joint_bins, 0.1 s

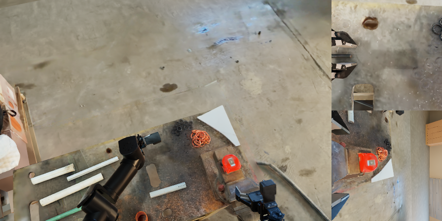R joints 22 -8 -25 -152 14 72 50, 355 -338 245, 79 19 -58, 24 -97 0, 107. L joints -44 4 -44 -46 -38 44 -64, 554 128 21, 12 -10 -99, -93 -36 -7, 33. Camera 80 -5 1337, 49 1 -87, 2 -100 0

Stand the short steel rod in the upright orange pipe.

128 128 128 128 128 128 128 255 128 129 128 125 127 129 126 0
